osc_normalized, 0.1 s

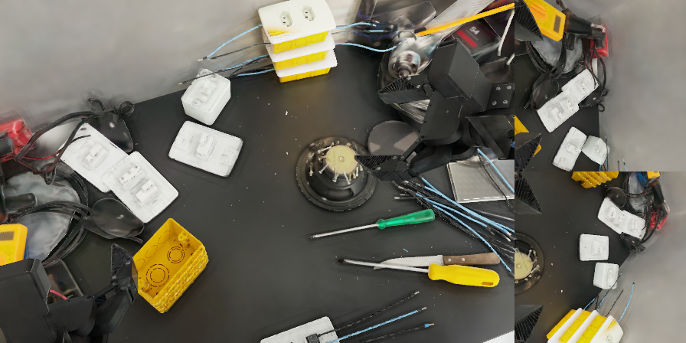R 449 -169 221, 51 52 -68, 75 -65 6, 100. L 393 251 230, 81 -6 -59, -6 -100 1, 102. Camera 164 91 865, 38 -13 -92, -33 -94 0

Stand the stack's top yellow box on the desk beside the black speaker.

[-0.014, 0.091, -0.002, -0.017, 0.010, 0.089, -0.74, 0.026, 0.011, 0.003, -0.006, -0.005, 0.012, -0.80]
